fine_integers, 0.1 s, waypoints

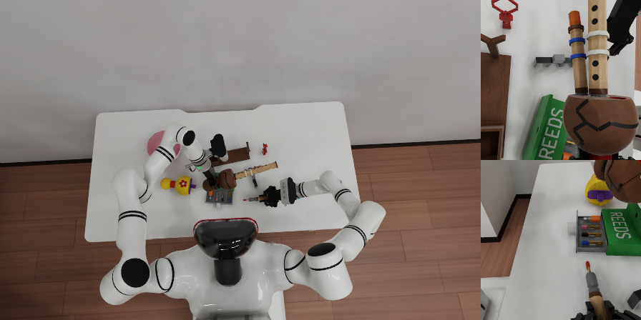R 257 -139 40, 1 71 -70, 100 0 2, 16. L 314 49 145, -26 -24 -94, -95 -13 29, 30. Camera 42 -31 1300, 30 -2 -95, -6 -100 0
25690,-13880,4028,-17505,-17704,-7519,1618,31359,4896,14531,21293,-17962,-609,2996

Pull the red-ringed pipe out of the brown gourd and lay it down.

25642,-13443,3090,-17548,-17561,-7429,0,31356,4929,14457,21238,-17990,-589,0
